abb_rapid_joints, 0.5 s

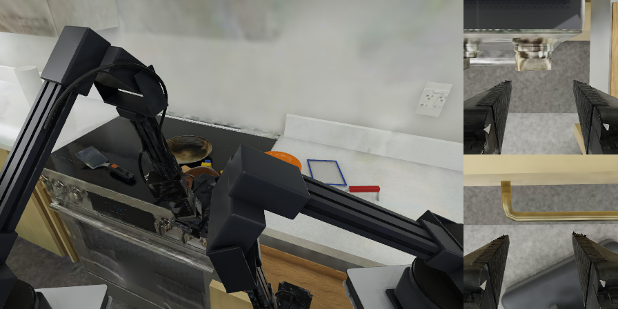R joints 87 64 42 67 -25 49, 73 -104 -105, 34 -13 -93, -46 -89 -4, 54. L joints -42 43 32 -37 -13 26, 318 42 -3, 38 -19 -91, -45 -89 0, 53. Camera -186 16 596, 84 -6 -54, -8 -100 0
T_ROB_R: MoveAbsJ [86.5,64.3,41.9,67.0,-24.7,49.0], vmax, fine, tool0;
T_ROB_R: g_MoveTo 54.4;
T_ROB_L: MoveAbsJ [-41.9,42.7,32.4,-37.2,-12.8,25.8], vmax, fine, tool0;
T_ROB_L: g_MoveTo 52.9;

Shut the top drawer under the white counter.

T_ROB_R: MoveAbsJ [87.1,65.3,43.7,66.4,-24.1,50.6], vmax, fine, tool0;
T_ROB_L: g_MoveTo 54.3;
